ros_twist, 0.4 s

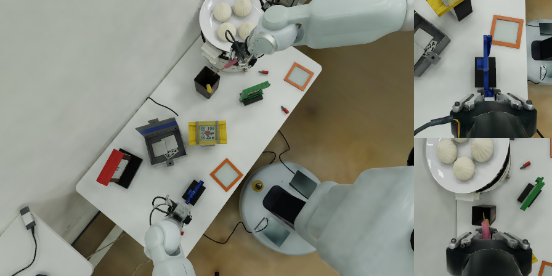R 608 -216 355, 33 0 -94, -94 2 -33, 16. L 445 292 141, 1 -26 -97, -100 -3 -1, 18. Camera 434 161 1176, 10 -13 -99, -80 -60 0

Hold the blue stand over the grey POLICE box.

right_twist: {linear: {x: 0.000, y: 0.000, z: 0.000}, angular: {x: 0.00, y: 0.00, z: 0.00}}
right_gripper: {position: 0.000}
left_twist: {linear: {x: -0.003, y: -0.004, z: -0.032}, angular: {x: -0.01, y: 0.01, z: 0.00}}
left_gripper: {position: 0.000}
